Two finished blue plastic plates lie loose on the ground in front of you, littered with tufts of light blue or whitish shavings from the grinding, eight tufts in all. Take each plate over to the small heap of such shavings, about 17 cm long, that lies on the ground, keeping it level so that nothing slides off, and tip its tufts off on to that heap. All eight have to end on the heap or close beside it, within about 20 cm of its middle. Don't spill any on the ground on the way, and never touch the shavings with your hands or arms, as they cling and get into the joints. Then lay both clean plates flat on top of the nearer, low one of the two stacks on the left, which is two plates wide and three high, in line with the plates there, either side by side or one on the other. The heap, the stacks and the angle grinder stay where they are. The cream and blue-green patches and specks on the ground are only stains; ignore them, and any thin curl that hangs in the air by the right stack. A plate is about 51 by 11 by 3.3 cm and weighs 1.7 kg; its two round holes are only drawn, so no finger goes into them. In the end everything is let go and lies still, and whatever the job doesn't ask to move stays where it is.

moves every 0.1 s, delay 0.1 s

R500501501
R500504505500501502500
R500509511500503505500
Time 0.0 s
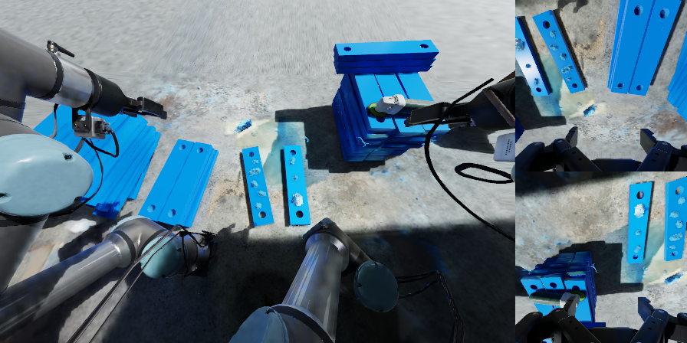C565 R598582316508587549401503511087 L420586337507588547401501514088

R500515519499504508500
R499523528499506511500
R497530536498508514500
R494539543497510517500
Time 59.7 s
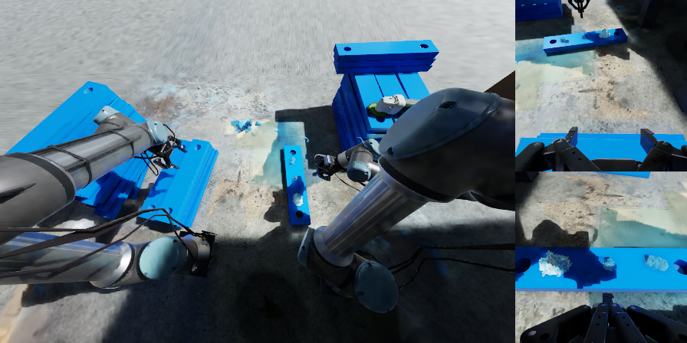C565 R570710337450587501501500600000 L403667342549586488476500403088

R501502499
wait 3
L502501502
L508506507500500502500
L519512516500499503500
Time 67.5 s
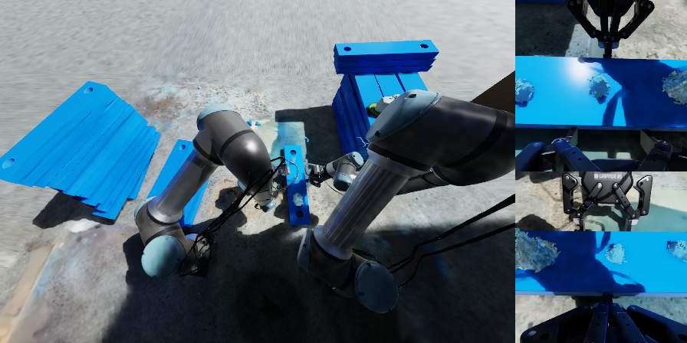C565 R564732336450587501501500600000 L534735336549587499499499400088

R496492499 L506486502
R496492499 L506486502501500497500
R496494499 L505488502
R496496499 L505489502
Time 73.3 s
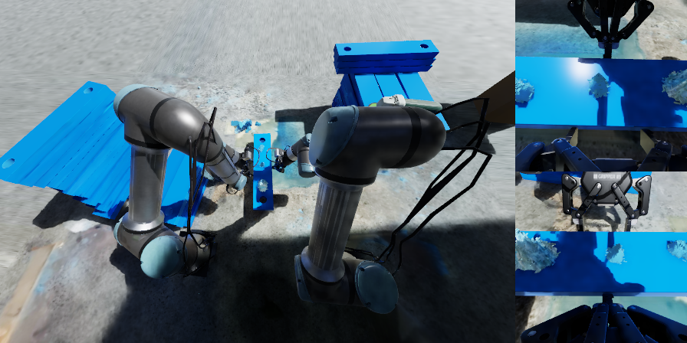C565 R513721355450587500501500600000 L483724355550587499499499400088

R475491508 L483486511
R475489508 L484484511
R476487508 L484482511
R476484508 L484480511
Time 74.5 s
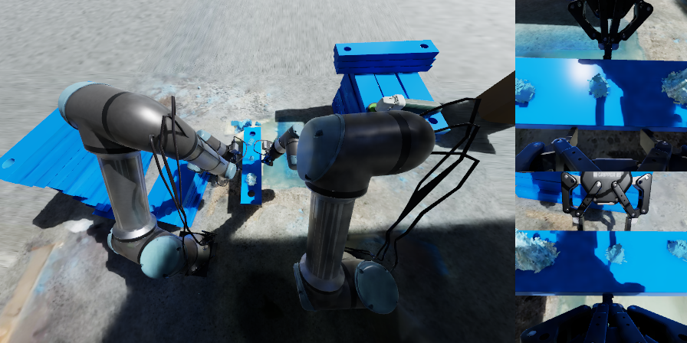C565 R496710362450587500501500600000 L466713361550586499499499400088

R466471511 L474468514
R467471510 L475469513
R469473509 L477471512
R470474509 L478472512
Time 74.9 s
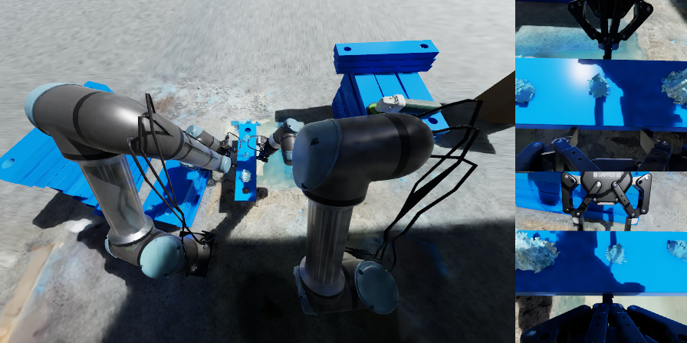C565 R490704364450587500501500600000 L460708364550586499499499400088

R472476508 L480474511
R474477508 L482475511
R476479507 L484477510
R478481506 L486479509501500499500
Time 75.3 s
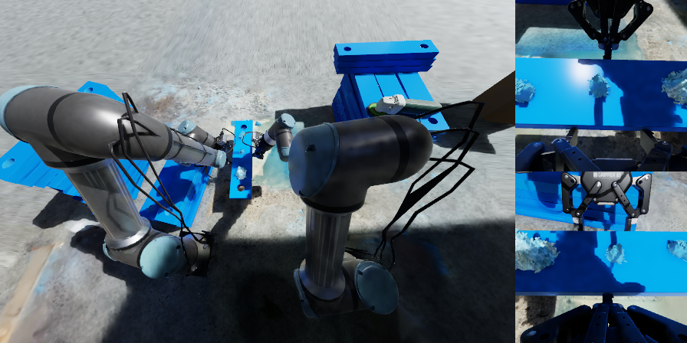C565 R485699366450587500501500600000 L455703366550586499499499400088

R480483505 L488480508
R481484504 L489482508
R483486504 L491484507
R485487503 L493486507
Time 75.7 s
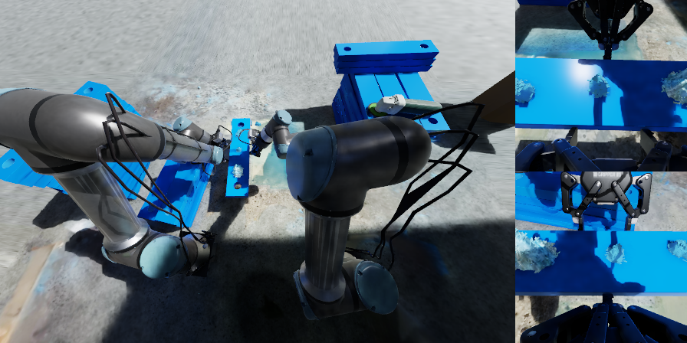C565 R481696368450587500501500600000 L451699367550587499499499400088

R487489502 L495488506
R489491502 L497489505
R490493501 L499491504
R492494500 L500492504
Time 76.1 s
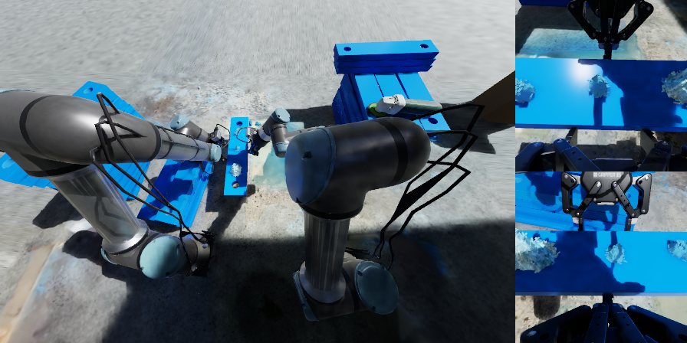C565 R479694369450587500501500600000 L449697368550587499499499400088

R493495500 L501493503
R494495500 L502493503
R494496500 L502493503
R494496500 L502494503
R494496500 L502494503
R494496500 L502494503
R494496500 L502494503
R495495501500499502500 L503493504500500499500
R495495502498499502500 L503492504498500499500
R495494503497499502500 L503492505497500499500
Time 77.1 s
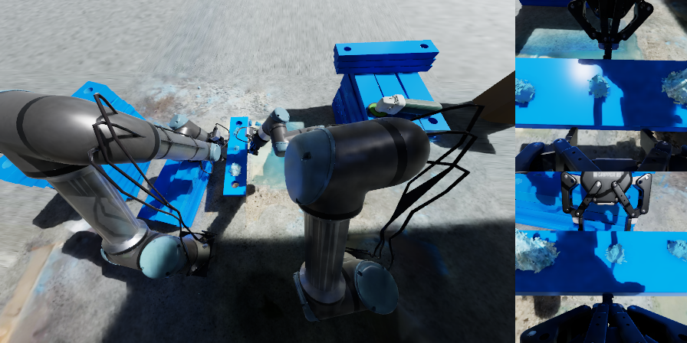C565 R479694369450587500501501600000 L449697368550587499499499400088

R495493504495499502500 L503490506495500499500
R494492505494499502500 L502490507494500499500
R494492507492499502500 L502488508493500499500
R494491508491499502500 L502487510492500499500
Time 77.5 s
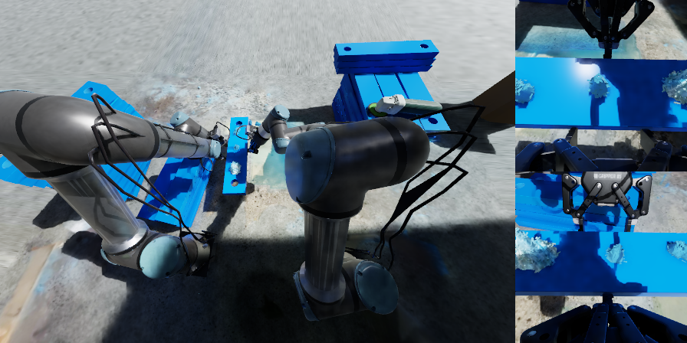C565 R479692370450586497501504600000 L449696369549587495499495400088

R495490509489499502500 L503486511490500499500
R495490509488499502500 L503485511489500499500
R495489510487500502500 L503485512487500499500
R495489510486500502500 L503485512487500499500
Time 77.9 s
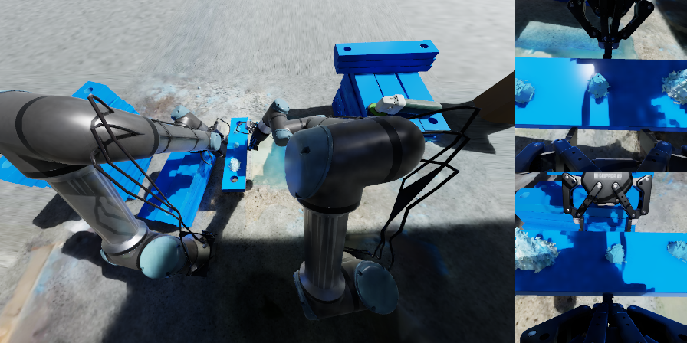C565 R479690372449585488501514599000 L449694371549586487499485401088

R494488510486500502500 L503485512486500499500
R494488510485500502500 L503484512486500499500
R494488510485500501500 L503485513486500498500
R494488510485500501500 L503485513486500498500
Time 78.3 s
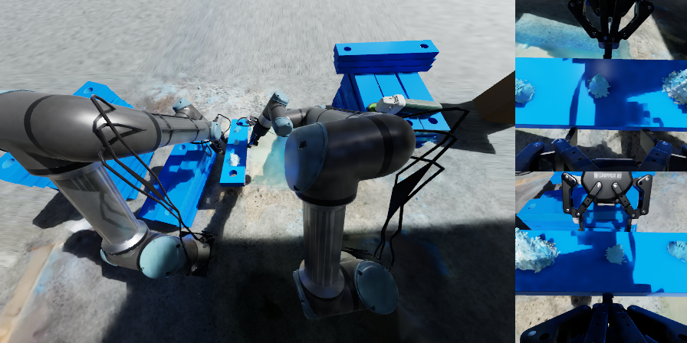C565 R479688375449583478501526597000 L449691373548584476499473404088

R494488510486500501500 L503485513487500498500
R494488510486499501500 L503485513487500498500
R494488509487499502500 L503485512488500498500
R494489509487500502500 L503486512488499499500
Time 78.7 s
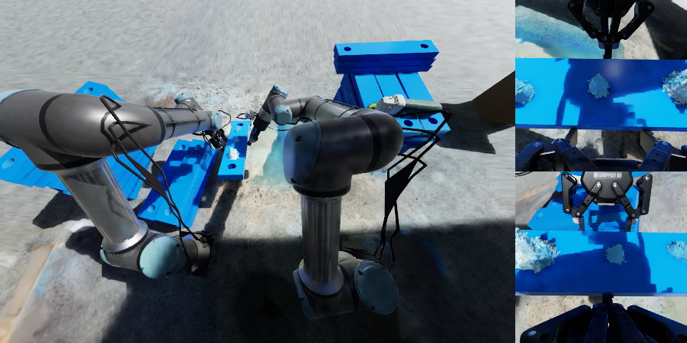C565 R479686377449581470501536593000 L449689376548581468499463407088

R494489508488500502500 L502486511489499499500
R494490508489500501500 L502487511489499499500
R494490507490500501500 L502488510490499498500
R500500500500500500500 L500500500500500500500
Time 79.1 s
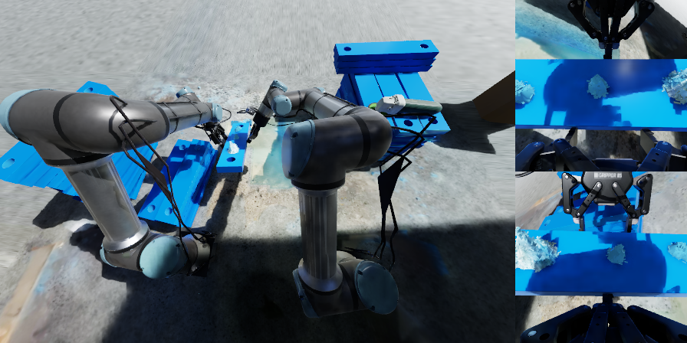C565 R479684380449576460501546589000 L448687377548578460499455411088

R500500500500500500500
R505502499 L496502498
R506500500 L491504498
R506502497 L490502499
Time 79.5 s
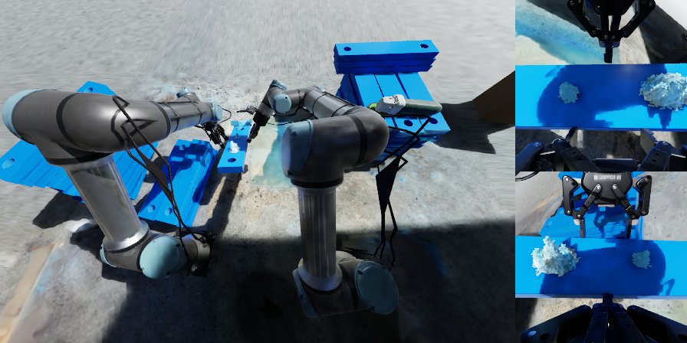C565 R479684380449576460501547588000 L448688377548578460499455411088

R506503497 L490502499
R503502497 L492500500
R502501498 L494499501
L496499501
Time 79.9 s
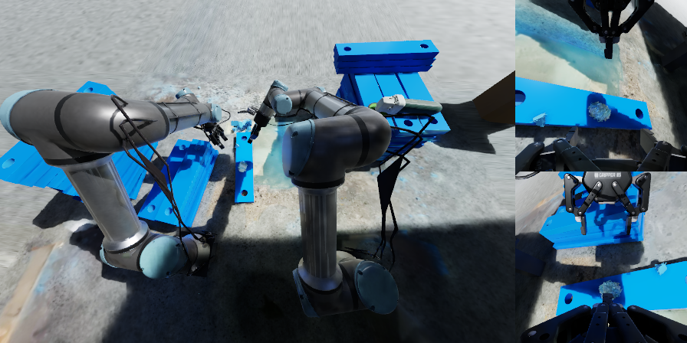C565 R480685379449576460501547588000 L447688377548578460499455411088

L496499501
L497498501
L497498501
L497498501
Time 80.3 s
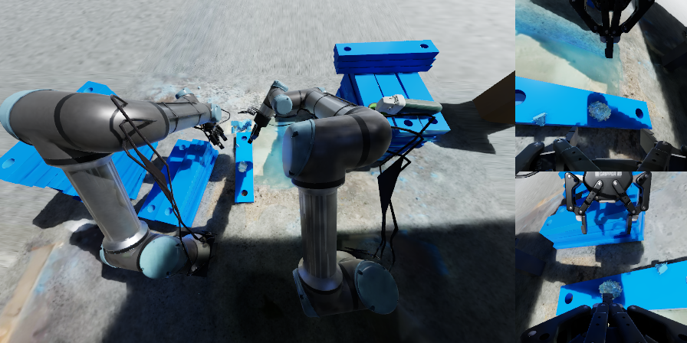C565 R480685379449576460501546589000 L447688377548578460499455411088

R504504499502500500500 L495500500
R508508497504500500500 L492502500502499499500
R509511496505500500500 L491502500503498499500
R511514495507500500500 L492507498505498499500
R511516494508500500500 L493511496507498499500
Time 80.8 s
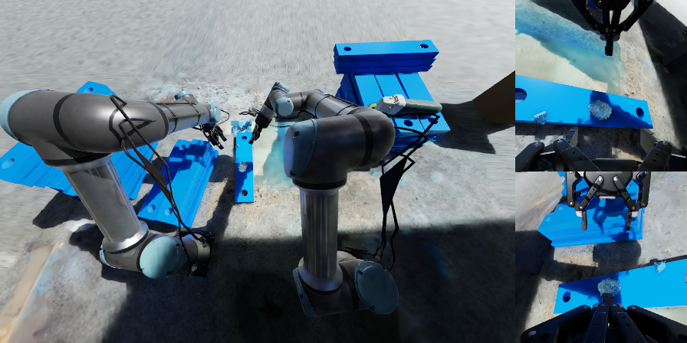C565 R482686378449578463501543590000 L445689377548579462499457410088

R511518494510500500500 L495514495509499500500
R512519493510499500500 L495517494510499500500
R509516495508499500500 L496513495508499500500
R508517494509499500500 L497515494509499500500
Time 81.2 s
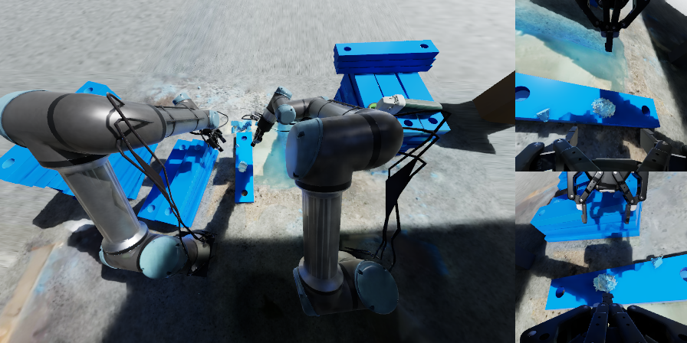C565 R485691376449580469500536593000 L444693375549581468500463407088

R507518494509499500500 L499516494509499500500
R507519493510499500500 L500518493511499500500
R507521492511499500500 L501519493511499500500
R506519493510499500500 L502517493511499500500
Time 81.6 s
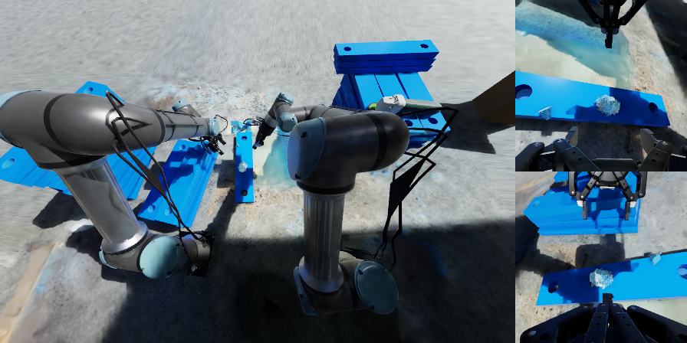C565 R486694375449582474500530595000 L444697374549583474501469405088

R505519493510499500500 L504518493511499499500
R505519493510499500500 L504518493511499499500
R505520493511499500500 L505519492511499499500
R505521492511499500500 L505521492511499500500
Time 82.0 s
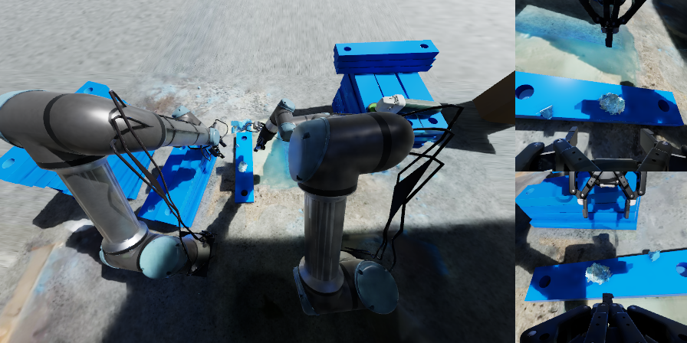C565 R488699374450584481499521598000 L444701373550585482502478402088

R505521492512499500500 L505522491511499500500
R504522492512499500500 L506522491511499500500
R504522492512499500500 L506522491512499500500
R504522492512499500500 L506522491512499500500
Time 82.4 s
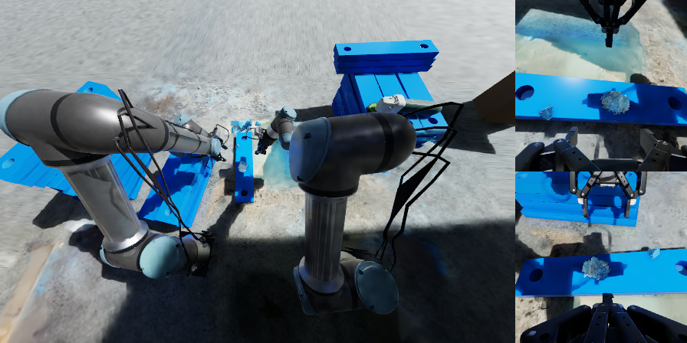C565 R489705372450586490498510599000 L446707370550586492503489401088

R504522492511499500500 L506523491512499500500
R504518493509499500500 L504518493509499500500
R503520494506500500500 L503519495506500500500
R501522496503500500500 L503519497504500500500
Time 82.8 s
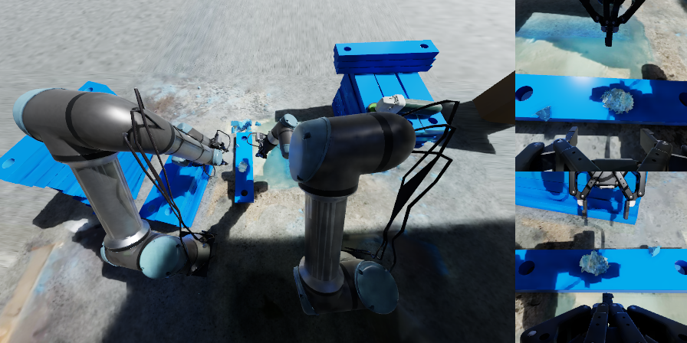C565 R490709370450587498497501600000 L447712369550587500503498400088

R500524497 L502521498
R499525498 L502522499
R499526498 L502523499
R498526498 L502524499
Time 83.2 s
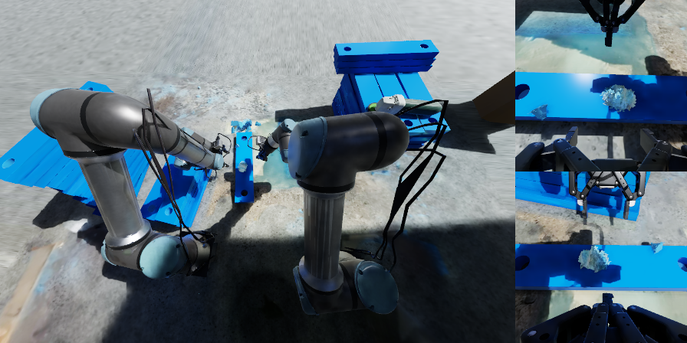C565 R490713370450587499497500600000 L447716368550587501503500400088

R498526499 L503524500
R497525500 L503524500
R496526500 L504524500
R496525500 L504523500
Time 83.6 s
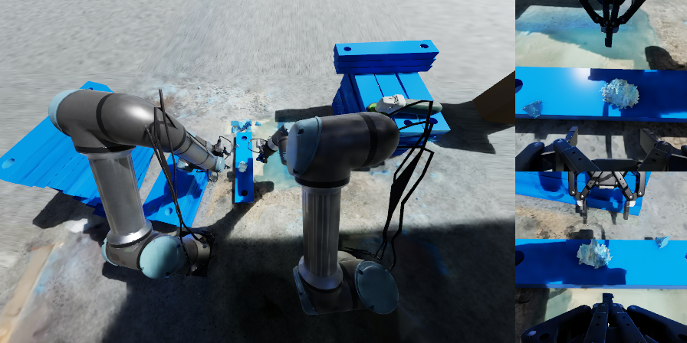C565 R490720369450587499497500600000 L447723368550587502503500400088

R496524499 L504522500
R496520499 L504518501
R496519499 L504516501
R496517499 L504515501
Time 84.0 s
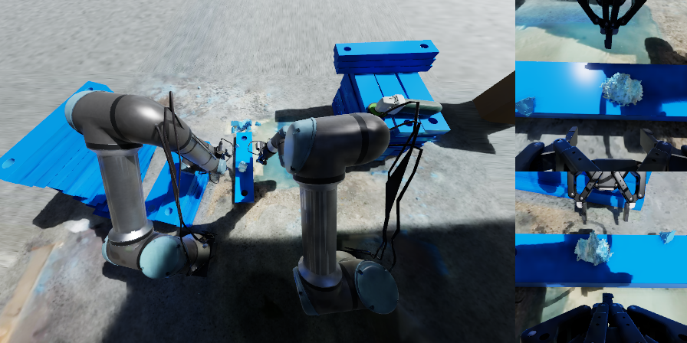C565 R489725369450587499497500600000 L448728368550587502503500400088

R496514499 L504512500
R496513499 L504511500
R496513499 L504511500
R496511500 L504509500
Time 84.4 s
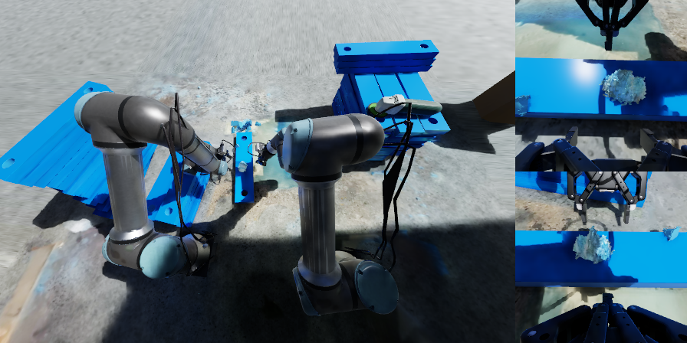C565 R488728369450587499497500600000 L449731368550587502503500400088

R496511500 L504509501
R495511500 L505509501
R495511499 L505508501
R496509499 L504507500
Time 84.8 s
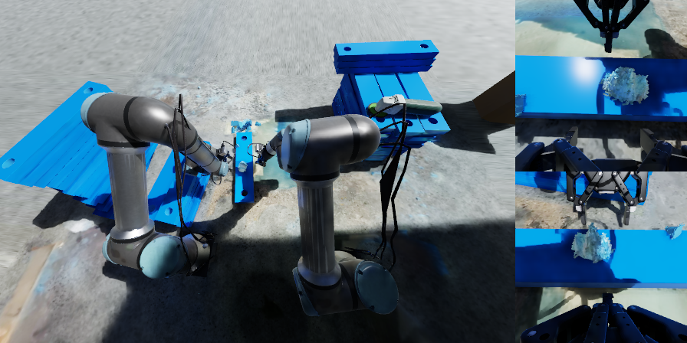C565 R488730369450587499497500600000 L450733368550587502503500400088

R495508499 L504506500
R495508499 L505505500
R495507499 L505505500
R495507499 L505505501
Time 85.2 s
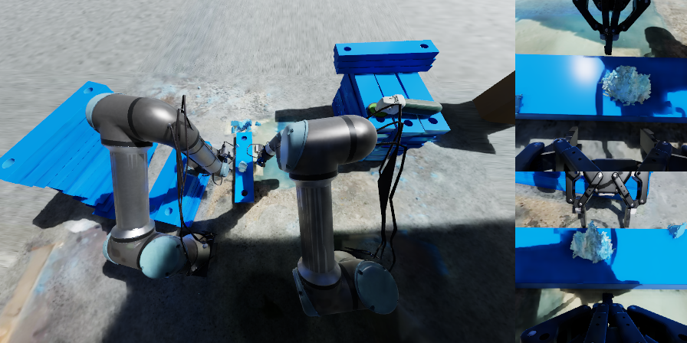C565 R487731369450587499497500600000 L450734368550587502503500400088

R495506499 L505504501
R495506499 L505504501
R495505499 L505503500
R496505499 L504502500
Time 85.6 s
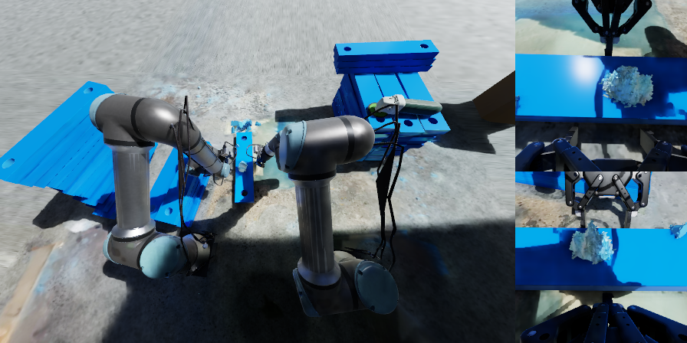C565 R486732369450587499497500600000 L452735368550587502503500400088

R496504499 L504502500
R496503499 L504501500
R497503500 L503501500
R497502500 L503500501
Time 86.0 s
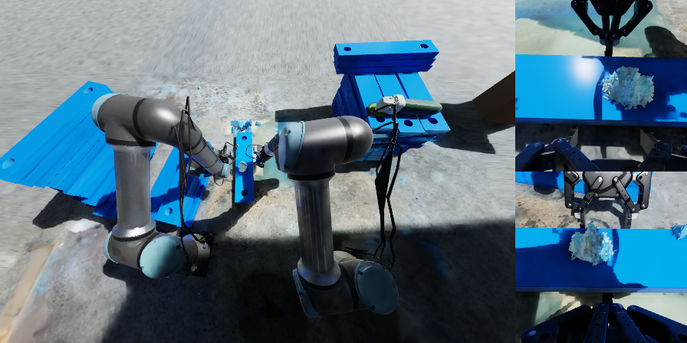C565 R485733369450587499497500600000 L452736368550587502503500400088

R497502500 L503499501
R496501499 L503499501
R496500499 L504498501
R496500499 L504497501
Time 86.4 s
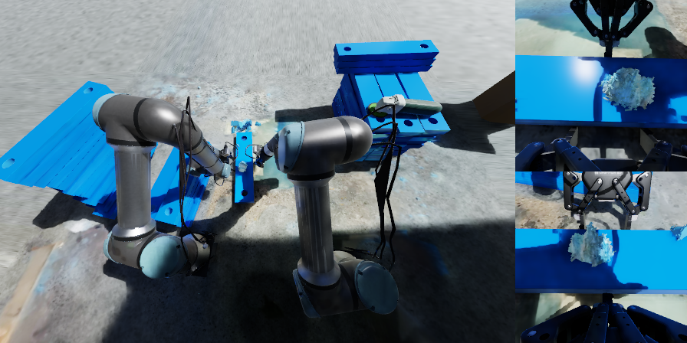C565 R485732369450587499497500600000 L453736368550587501503500400088

R497499499 L503496501
R497498499 L503496501
R497498500 L503496501
R497498500 L502496501
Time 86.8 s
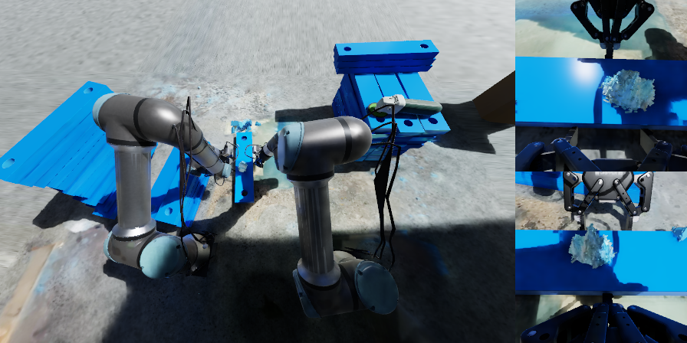C565 R484732369450587499497500600000 L453735368550587501503500400088

R498499500 L502497501
R498499500 L502498501
L501498500
hold
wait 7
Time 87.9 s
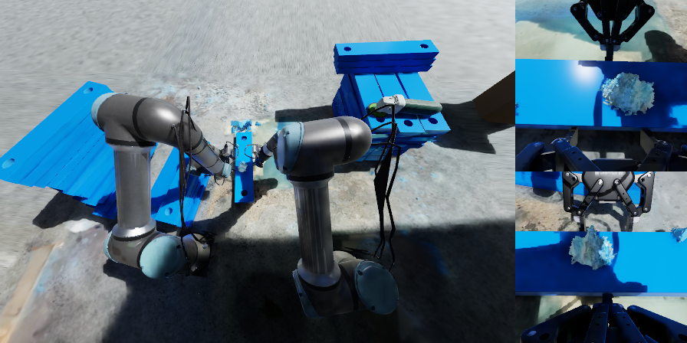C565 R484732369450587498498500600000 L454734368550587501503500400088

L501500501
L502500501
R499500500 L502500501
R498500500 L502500501
L502500501
R498500500 L502500501
R498500500 L502500501
R498500500 L502500501
R498500500 L502500500
L502500501
L502500501
L502500501
L502500500
L502500500
L502500501
R498499500 L502499501
R498499500501499501500 L502499501500501499500
R498498500 L502498501
R498497500 L503497501
R498496500 L503496501
R497494500 L503494501
R497492500 L503492501
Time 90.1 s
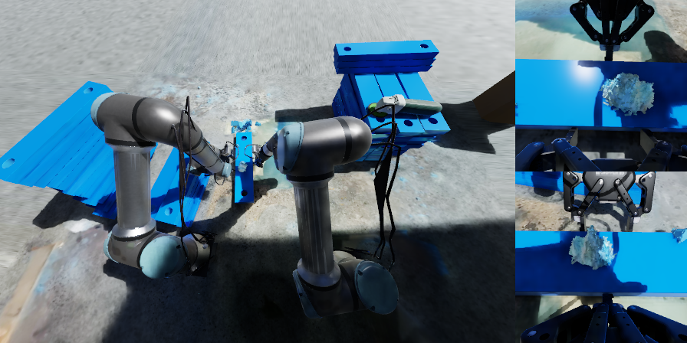C565 R484732369450587499497500600000 L454734368550587501503499400088

R497491500 L503491501
R497491499 L503491501
R497493499 L503492501
R497495499 L503494500
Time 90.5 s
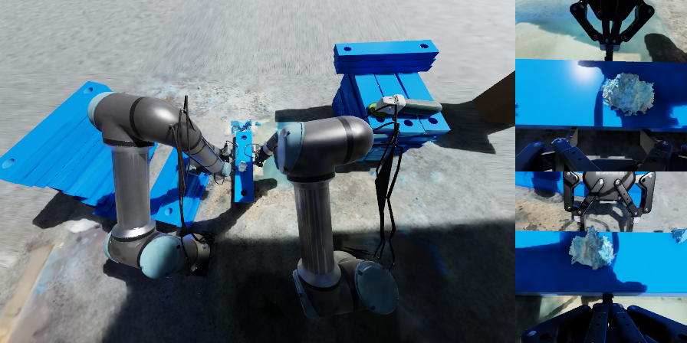C565 R484730369450587499497500600000 L454733368550587501503499400088

R497496499 L503496500
R497497499 L503497500
R497498499 L503498501
R497498499 L503498501
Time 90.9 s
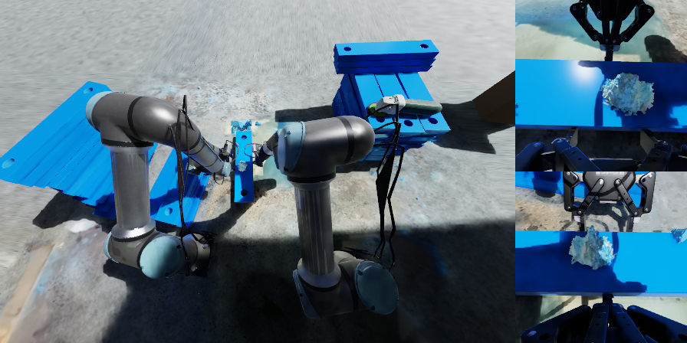C565 R484729369450587499497500600000 L454732368550587501503499400088

R497498499 L503498501
R497498499 L503498501
R497498499 L503498501
R497498500 L503498501
R496499500 L503498501
R496499500 L504498501
R496497500 L503496501
R495495500 L503494501
R495491500 L503490502
R494488500500500502500 L502487502
R494483501 L501483503
R493480501 L500480503
R492476501 L500475503
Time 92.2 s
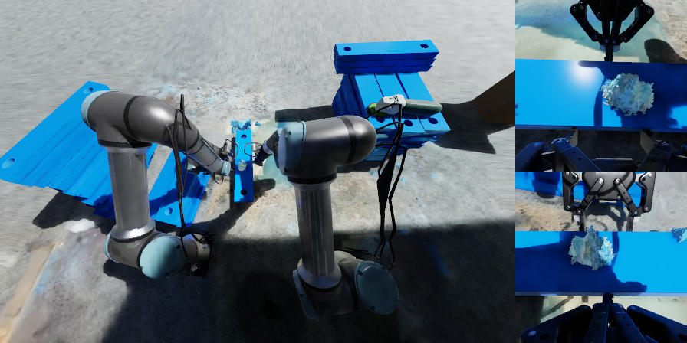C565 R484727370450587499497500600000 L454730369550587501503499400088

R491472501500500503500 L499472504501501500500
R491468501500500503500 L498467504
R490465501500501503500 L497464504
R489462502500501503500 L497462504500501500500
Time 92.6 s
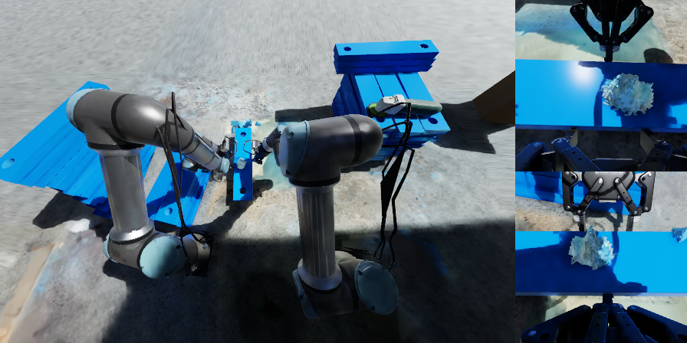C565 R483721370449586499498500600000 L453723369549587501502500400088

R489461502500501503500 L496460504500501500500
R489460502501500503500 L496460505500502501500
R489459502501500503500 L496459505
R489459502501500503500 L497459505
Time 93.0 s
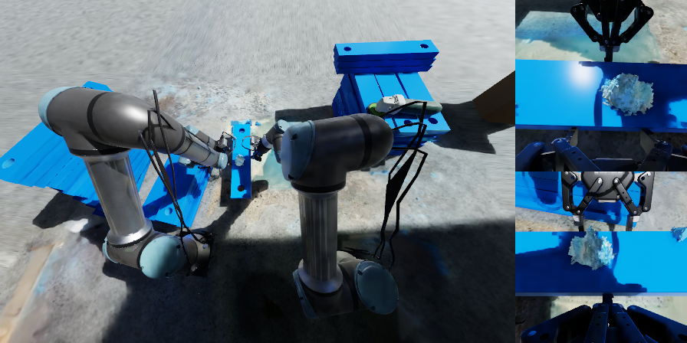C565 R481712371448586499499500600000 L451713370548588500501500400088

R489459502501500503500 L497459505
R490460502500500503500 L497461504500501500500
R490462502500500503500 L497462504
R490465502500500503500 L497466505500501500500
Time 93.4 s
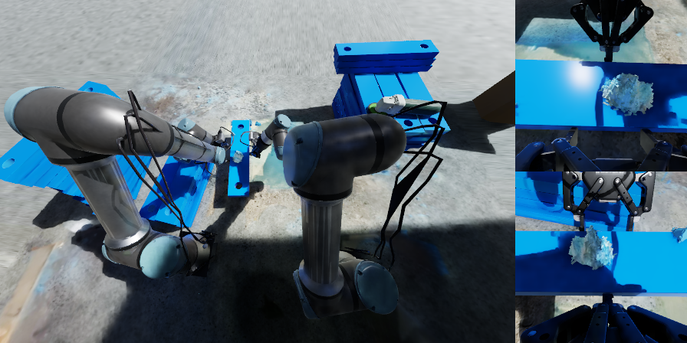C565 R480703371447585500500500600000 L450704371547588500501499400088

R490468502500500503500 L498469505
R491473502 L498473504
R491476502 L499477504501501500500
R492480501 L499481503
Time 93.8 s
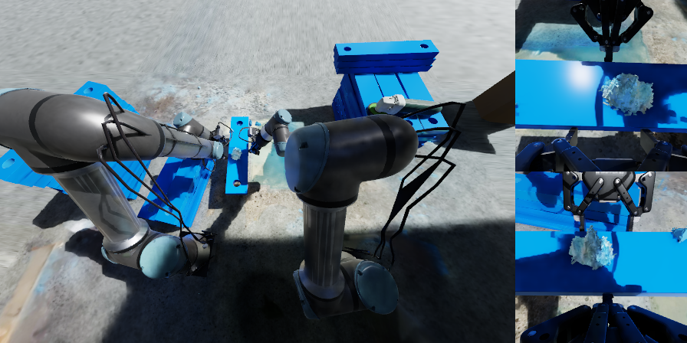C565 R479697372446584500500500600000 L449698372547588499500499400088

R493483501 L500484503
R493488501 L501489503
R494491500 L501492502
R494493500 L502495502
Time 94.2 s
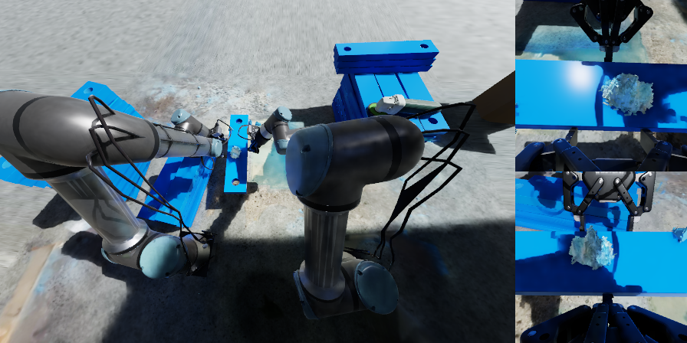C565 R479694372446584500500500600000 L449695372546589499500500400088

R494495500 L502496502
R494496500 L502497502
R495496500 L502497502
R495496500 L502498502
R495496500 L502498502
R495496500 L502497502
R495496501500500502500 L502497502499500499500
R495495502498500502500 L502496503498500499500
R495494503497500502500 L502495504497500499500
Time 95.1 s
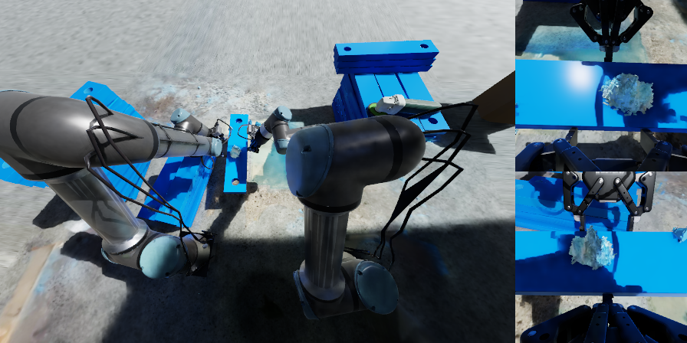C565 R479693372446584500500501600000 L449694372546589499499499400088

R495493504495500502500 L502494506495500499500
R496493505494500502500 L502493507494500499500
R496493506492500501500 L502492508492500499500
R496492507491500501500 L502492508490500499500
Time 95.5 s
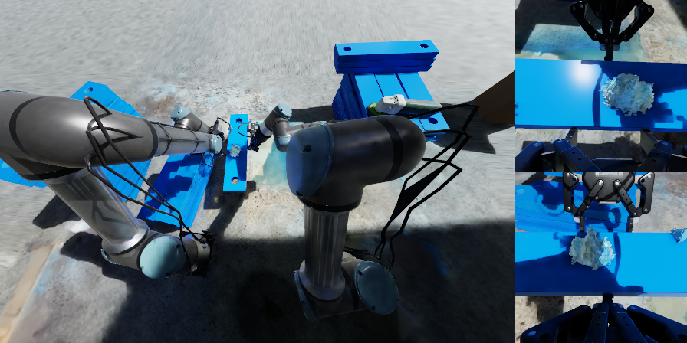C565 R479692374446584496501505600000 L448693373546589495500495400088

R496492508489500501500 L502491509489500499500
R496491508488500501500 L502491510488500499500
R496491509488500501500 L502490510488500499500
R496491509488500501500 L502490510488500499500
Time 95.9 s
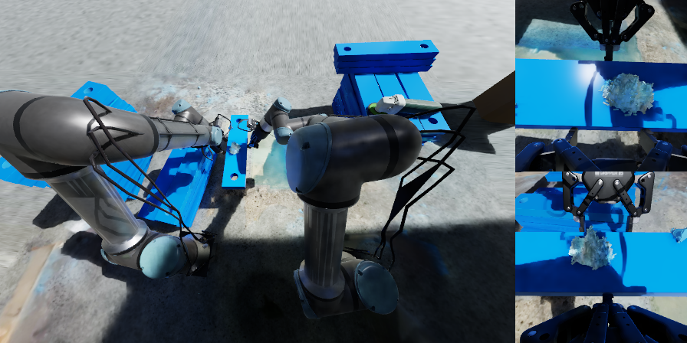C565 R479690376446583489501514599000 L448691375545588487500485401088

R496491508488499502500 L502491509489500499500
R496492508489499502500 L502491509489500499500
R496493507490499502500 L502492508490500498500
R496493506492500501500 L502493508491500498500
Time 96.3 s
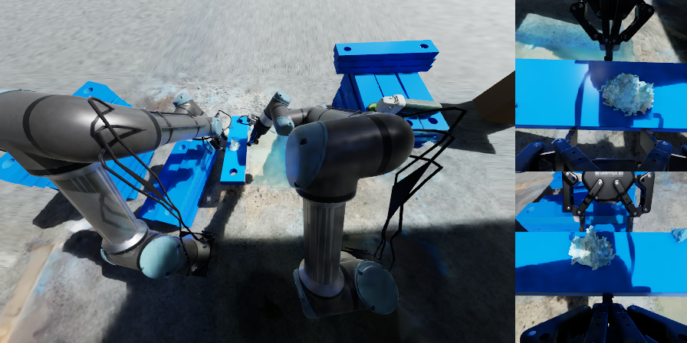C565 R479688377446582482501522597000 L448689377545587479500477403088

R496495505493500501500 L503494506493499498500
R496496504494500501500 L503495505494499499500
R496497503496500501500 L503497504496499499500
R496497502497500501500 L502497504497500499500
